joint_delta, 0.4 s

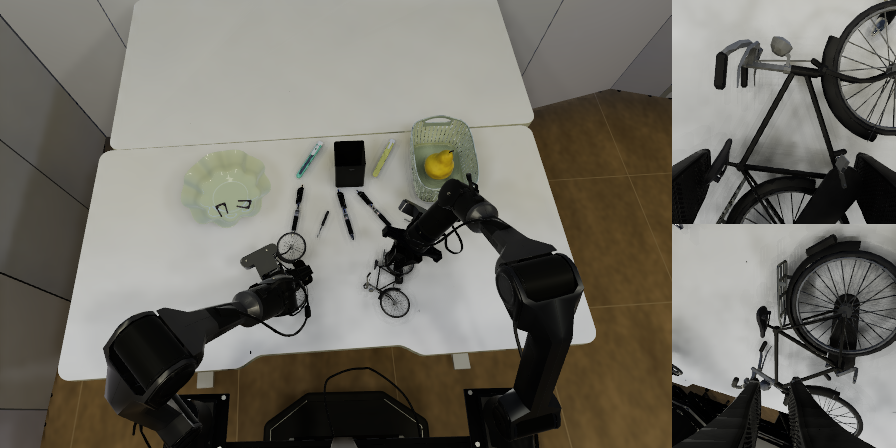R joints 11 122 -79 37 70 4, 315 -109 70, -31 51 -80, -27 -85 -45, 14. L joints -46 102 -46 43 34 -110, 281 144 46, 40 12 -91, 47 -88 9, 81. Camera 3 14 960, 42 0 -91, -1 -100 -1

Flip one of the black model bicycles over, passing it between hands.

R500500500500500500501 L501524517549462448459
